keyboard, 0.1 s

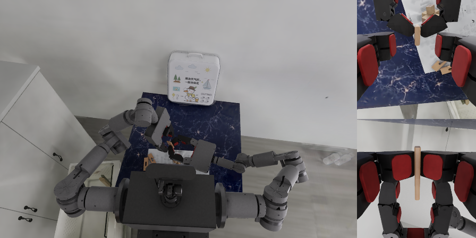R -53 1183 558, -91 13 39, -37 14 -92, 2. L -60 1138 554, 18 98 7, -41 14 -90, 83. Camera 1333, 1 84 54, 100 -1 0

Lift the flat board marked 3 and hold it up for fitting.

R> x2 L> d2 s1 x12
